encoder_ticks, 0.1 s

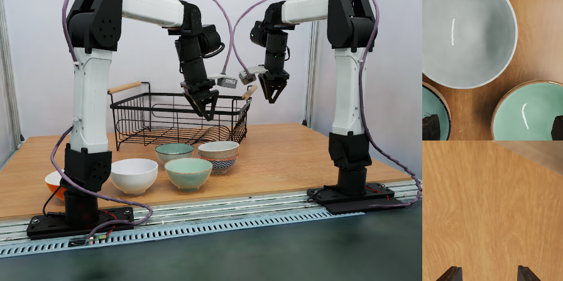R joints 15 94 91 -75 4 -73, 332 -228 191, 22 -1 -98, 97 -5 22, 32. L joints -52 98 91 -71 8 32, 199 5 177, 1 -25 -97, -100 -8 1, 64. Camera -742 226 371, 94 -24 -26, -24 -97 0
2223,3119,3088,1196,2096,1221,32,1454,3161,3083,1242,2140,2408,64

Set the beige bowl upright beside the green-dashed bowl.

2212,3125,3115,1191,2068,1186,33,1424,3228,3182,1219,2101,2435,65
